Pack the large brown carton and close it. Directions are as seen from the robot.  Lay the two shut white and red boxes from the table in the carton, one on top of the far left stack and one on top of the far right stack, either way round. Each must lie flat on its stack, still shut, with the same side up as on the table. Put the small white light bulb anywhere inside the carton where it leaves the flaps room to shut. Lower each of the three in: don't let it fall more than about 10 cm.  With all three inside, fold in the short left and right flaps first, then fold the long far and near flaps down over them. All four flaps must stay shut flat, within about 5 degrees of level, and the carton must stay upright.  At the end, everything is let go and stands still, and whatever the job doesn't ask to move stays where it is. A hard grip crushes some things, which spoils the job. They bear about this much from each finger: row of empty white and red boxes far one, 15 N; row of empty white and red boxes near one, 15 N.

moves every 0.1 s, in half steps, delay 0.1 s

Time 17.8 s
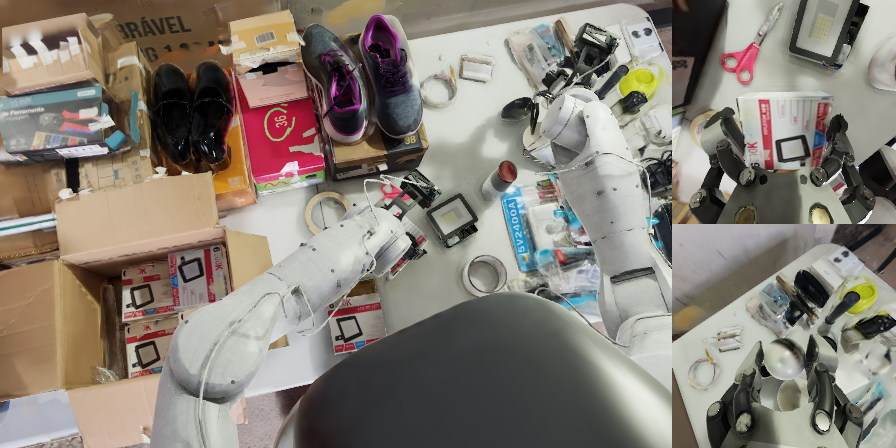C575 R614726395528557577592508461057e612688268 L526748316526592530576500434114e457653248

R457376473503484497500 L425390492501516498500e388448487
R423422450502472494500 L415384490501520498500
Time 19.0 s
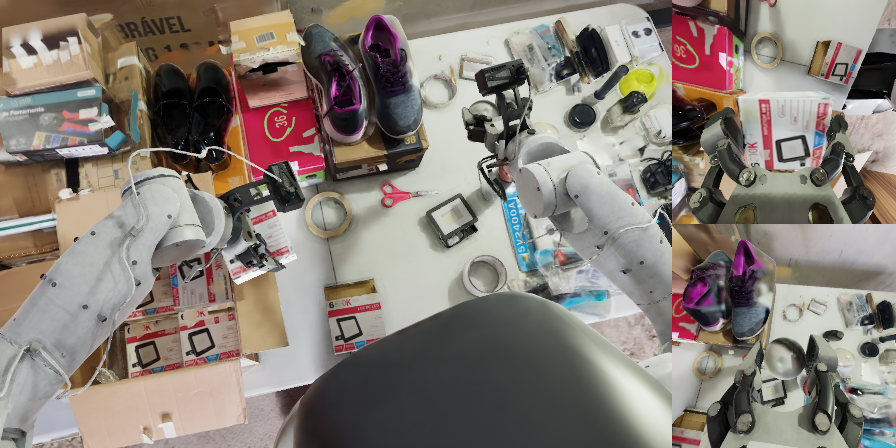C575 R556703358473555579594498534057e628682255 L466705299537591516541499409114e408630220

R390482421502460494500 L370508454500512500500
R390480416502460496500 L369506455500512500500
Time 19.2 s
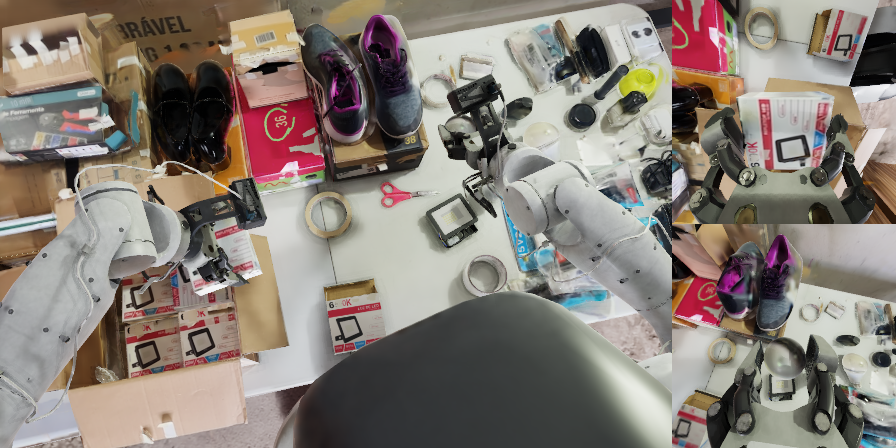C575 R541702348461556573586495550057e628682256 L449707292538591513534499406114e403632210

R392480417502462496500 L368506453500512500500
R393480415502462494500 L370508454500512500500
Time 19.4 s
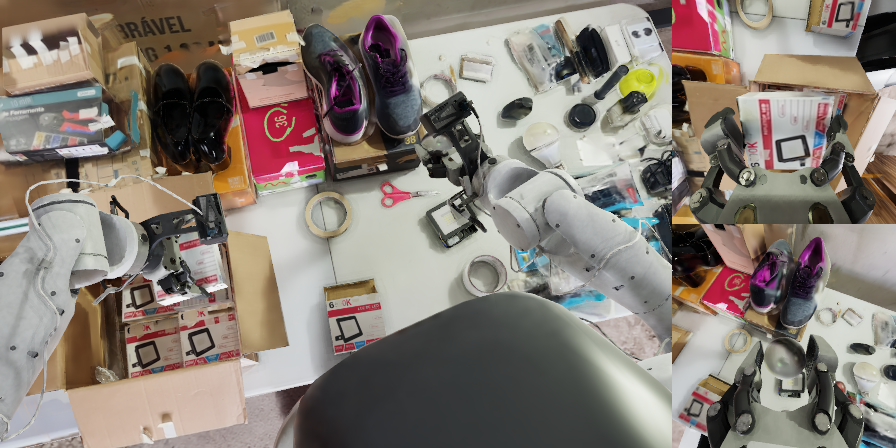C575 R530700340452557567579494561057e627682259 L440708289541590512530499405114e401628207

R393478414502462496500 L340506441498516504500e538344523
R395478410502462496500e453528528 L326500435498514506500e532386516
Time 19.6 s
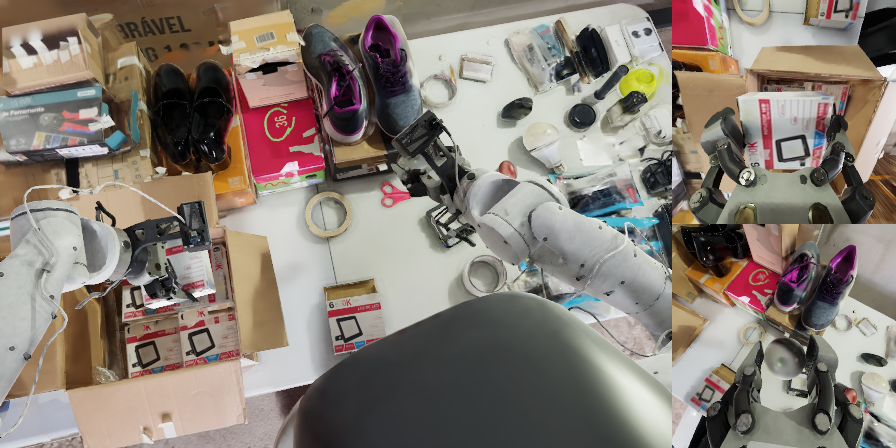C575 R519699331445558560569492572057e623683262 L434709287542590511525500403114e403619208

R397478409502462496500e443532528 L327494431498512506500e522426505
R396476406501464498500 L370490447496508505500e517450505
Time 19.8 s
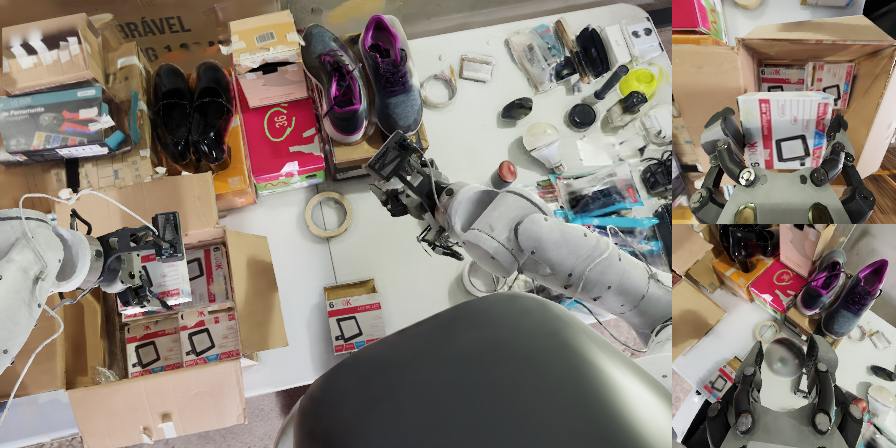C575 R509698321439560552559490580057e618686265 L422710283542590509521500402114e405612209

R398474407503464499500 L425490468496502505500e516466509
R399476405503464499500 L475496494
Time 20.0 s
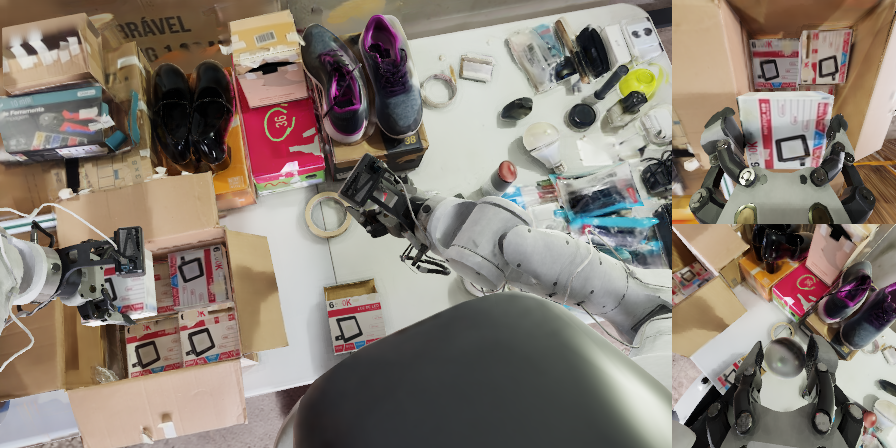C575 R499696312433560544548489587057e611689268 L412709278540591507520499402114e406609210

R403478407502466496500
R419480424501470498500
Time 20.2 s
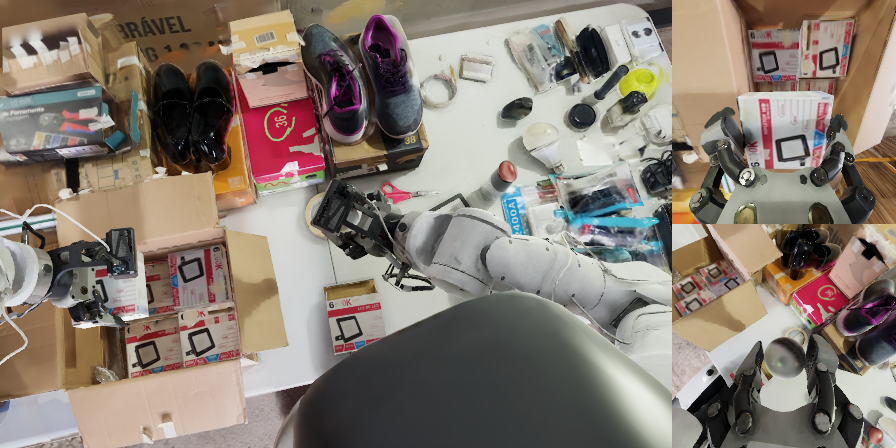C575 R489695302430562535537489592057e604691271 L412709278540591507520499402114e407608210

R435482442502476501500 Le521476522
R468492473500490500500 Le521476522
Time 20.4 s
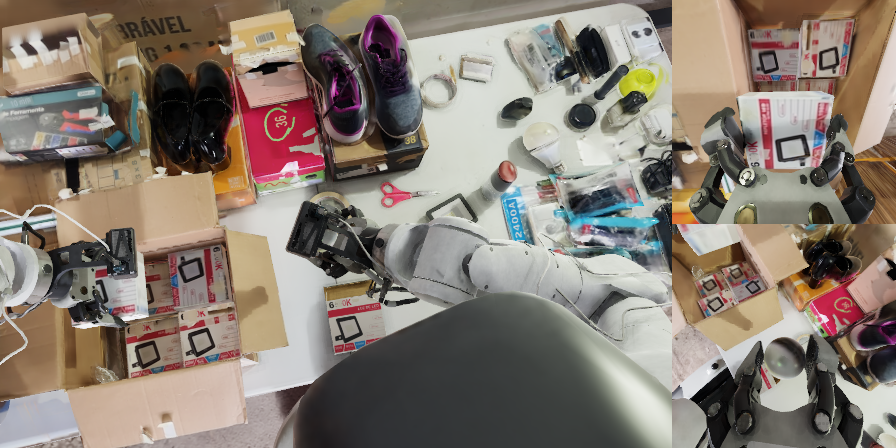C575 R482693296427561529528488595057e598692273 L413709279541591508520500402114e408607212

R489496491e492492514 L493500495
Re502490512
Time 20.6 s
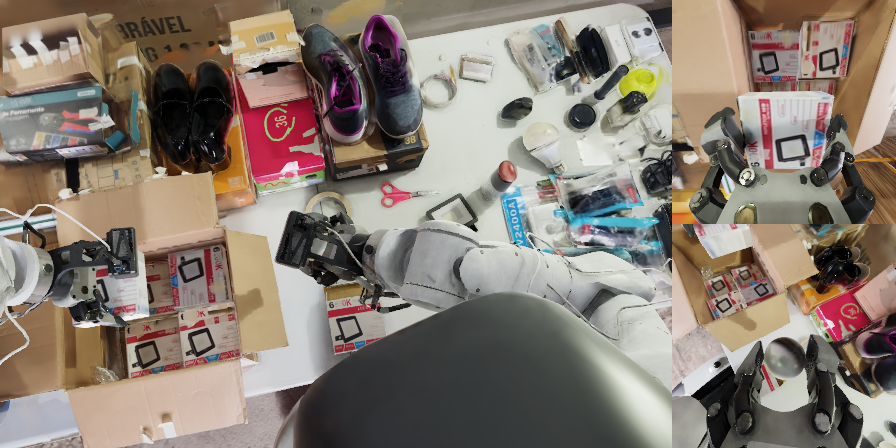C575 R481693295426561528527489596057e596692274 L412709278540591507520499402114e409606213

hold
hold
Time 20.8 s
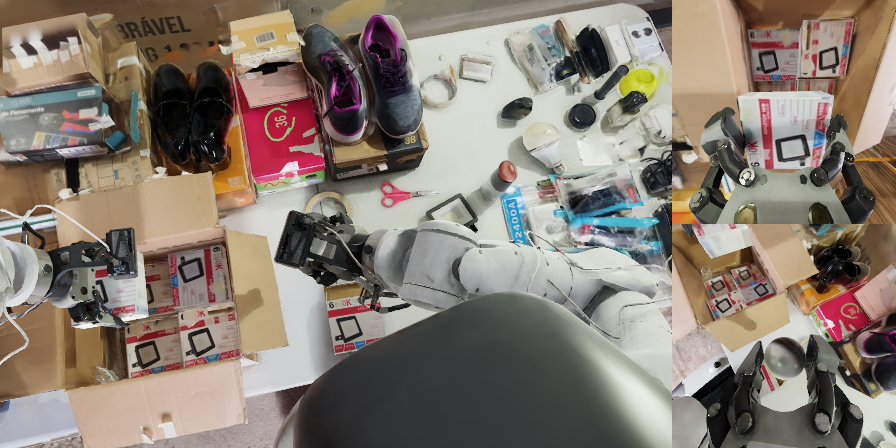C575 R481693295426562528527488596057e596691275 L412709278540591507520499402114e409606213

hold
hold
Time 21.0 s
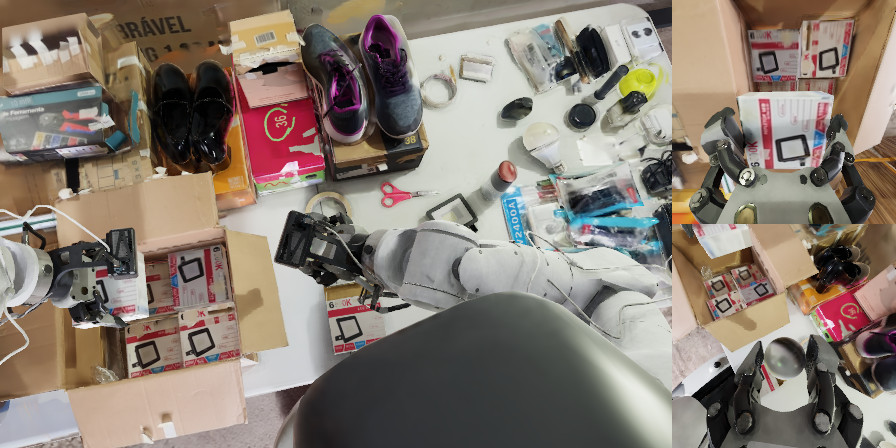C575 R481693295426562528527488596057e596691275 L412709278540591507520499402114e409605213

hold
hold
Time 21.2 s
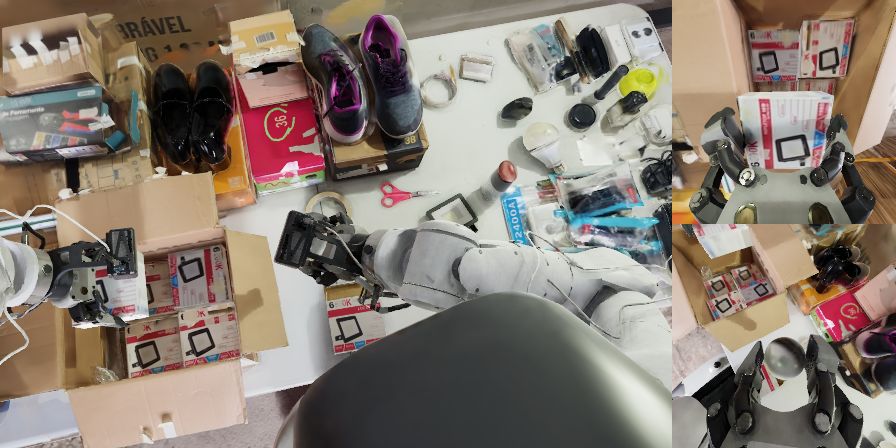C575 R481693295426562528527488596057e596691275 L412709278540591507520499402114e409605213

hold
L501532503
L502564505
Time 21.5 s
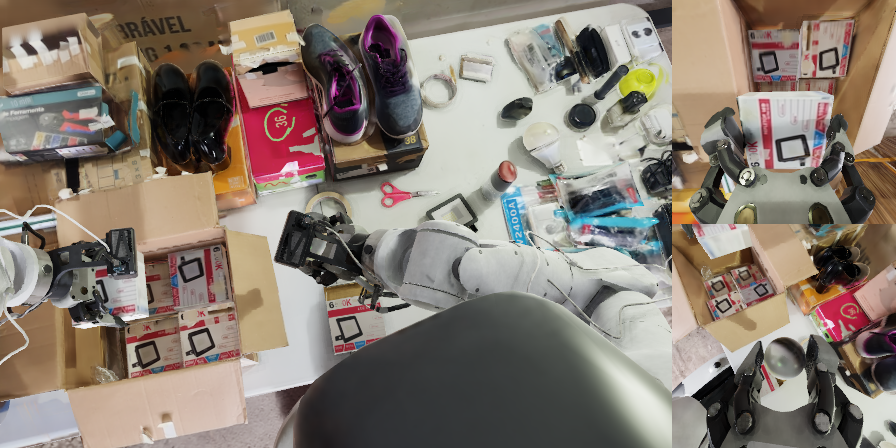C575 R481692295426561529527488596057e596691275 L412710279540591508520500402114e409607214

L504588502
L503594503
